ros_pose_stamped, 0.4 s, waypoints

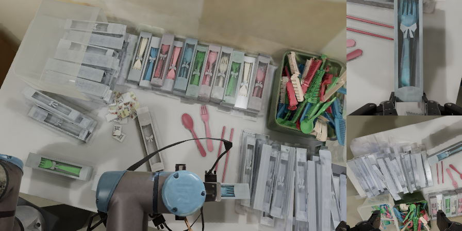R 371 -373 401, 44 1 -90, 4 100 3, 87. L 311 -78 83, 0 1 -100, -91 -41 0, 39. Camera 310 -59 856, 24 11 -96, 42 -91 0
right_pose: {position: {x: 0.3706, y: -0.3729, z: 0.4007}, orientation: {x: 0.022, y: 0.974, z: 0.012, w: 0.227}}
right_gripper: {position: 0.0871}
left_pose: {position: {x: 0.3112, y: -0.0781, z: 0.0826}, orientation: {x: -0.841, y: 0.541, z: 0.002, w: 0.004}}
left_gripper: {position: 0.0390}

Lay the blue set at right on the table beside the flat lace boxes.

right_pose: {position: {x: 0.3707, y: -0.3729, z: 0.4008}, orientation: {x: 0.022, y: 0.974, z: 0.012, w: 0.227}}
left_pose: {position: {x: 0.2746, y: -0.0691, z: 0.0681}, orientation: {x: -0.775, y: 0.632, z: 0.001, w: 0.002}}
left_gripper: {position: 0.0298}
